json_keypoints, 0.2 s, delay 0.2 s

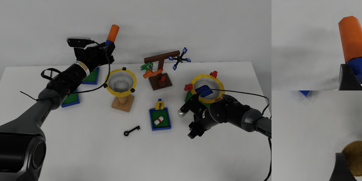R 290 -171 55, 15 7 -99, 68 -73 5, 35. L 523 141 252, 81 -56 -15, -48 -79 37, 27. Camera 18 67 782, 52 -2 -86, -4 -100 0
{"right": {"points": [271.8, -180.1, 173.6, 271.1, -151.3, 53.9, 308.7, -191.5, 56.7]}, "left": {"points": [425.7, 208.6, 269.8, 512.0, 122.5, 260.5, 534.5, 159.4, 243.4]}}

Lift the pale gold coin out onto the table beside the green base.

{"right": {"points": [277.2, -178.7, 132.1, 272.7, -153.4, 12.1, 308.2, -190.6, 14.0]}, "left": {"points": [425.7, 208.5, 269.8, 518.4, 132.9, 255.7, 528.1, 148.8, 248.4]}}
